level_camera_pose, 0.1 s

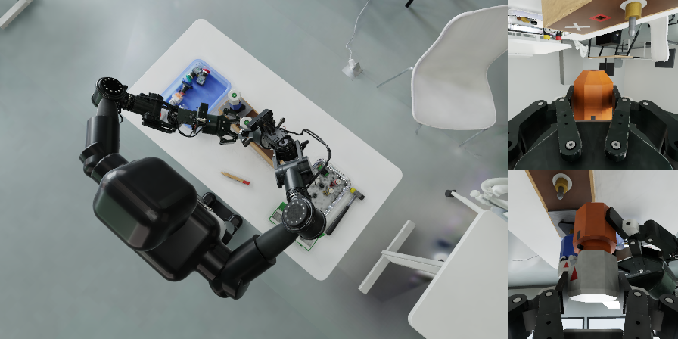R -22 1055 356, -46 72 53, -76 -1 -65, 49. L -30 1128 359, 97 24 -8, 8 0 100, 49. Camera 1316, 0 98 18, 100 0 0
R494764339454572553424499435049 L493782340597524492508500600049

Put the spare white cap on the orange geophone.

R494766339454572553424499435006 L493782340597524492508500600006
